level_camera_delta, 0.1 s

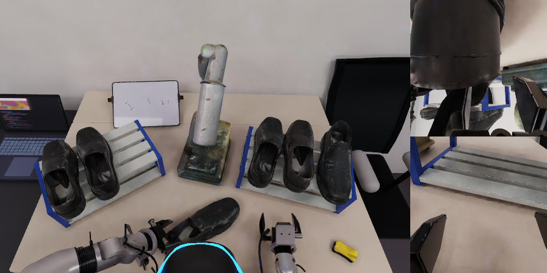R 252 782 279, 9 22 97, 99 -15 -6, 86. L -80 758 228, 56 67 49, -64 -3 77, 39. Camera 837, 2 79 61, 100 -2 0

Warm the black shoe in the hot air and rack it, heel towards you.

R500500500 L502509502500499500501
